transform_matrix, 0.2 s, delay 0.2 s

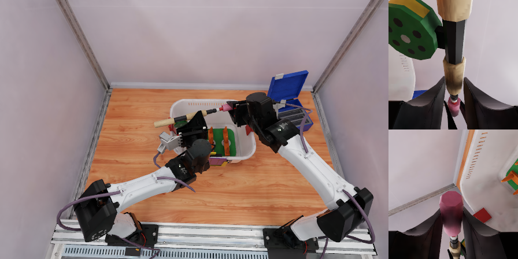R 404 -63 307, 83 21 -52, -50 -12 -86, 24. L 353 57 310, 97 24 -3, 3 1 100, 24. Camera -89 48 970, 51 3 -86, 3 -100 -1
right matrix: 0.241 -0.503 0.830 0.404 -0.971 -0.121 0.208 -0.063 -0.005 -0.856 -0.517 0.307; gripper: 0.024
left matrix: -0.244 0.031 0.969 0.353 0.970 0.007 0.244 0.057 0.001 0.999 -0.032 0.310; gripper: 0.024

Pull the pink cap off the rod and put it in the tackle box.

right matrix: 0.247 -0.493 0.834 0.414 -0.969 -0.123 0.215 -0.129 -0.004 -0.861 -0.508 0.308; gripper: 0.000
left matrix: -0.248 0.031 0.968 0.353 0.969 0.007 0.247 0.057 0.001 0.999 -0.032 0.310; gripper: 0.000
